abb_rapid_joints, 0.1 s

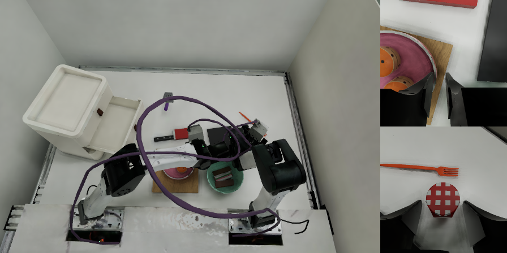R joints 16 102 27 35 50 34, 350 -332 31, 67 -62 -41, -68 -73 0, 68. L joints -66 128 99 -54 -35 -79, 247 -74 54, 57 13 -81, 27 -96 3, 19. Camera -89 -42 963, 47 0 -88, 3 -100 2
T_ROB_R: MoveAbsJ [15.9,102.1,26.6,35.4,50.4,34.2], vmax, fine, tool0;
T_ROB_R: g_MoveTo 68.1;
T_ROB_L: MoveAbsJ [-65.8,127.5,99.1,-53.5,-35.4,-79.2], vmax, fine, tool0;
T_ROB_L: g_MoveTo 19.2;

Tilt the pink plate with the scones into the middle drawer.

T_ROB_R: g_MoveTo 68.6;
T_ROB_L: MoveAbsJ [-65.7,128.0,99.7,-55.4,-35.1,-79.3], vmax, fine, tool0;
T_ROB_L: g_MoveTo 19.5;
